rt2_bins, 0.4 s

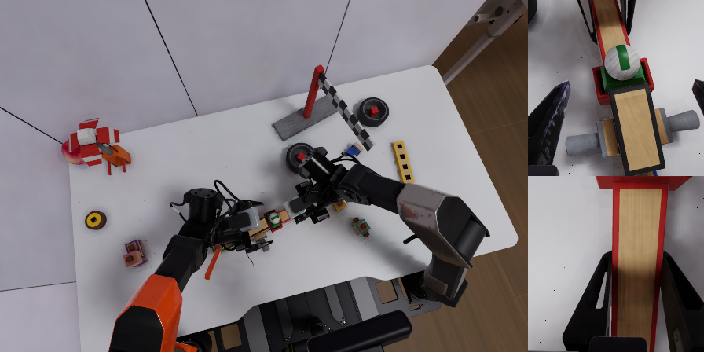R 278 -26 38, -7 54 -84, 98 17 3, 31. L 262 64 89, -2 -83 -56, -100 2 0, 92. Camera 177 86 823, 27 -7 -96, -26 -97 0

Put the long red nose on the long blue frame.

0 128 127 126 128 129 127 255 128 128 128 128 128 128 0
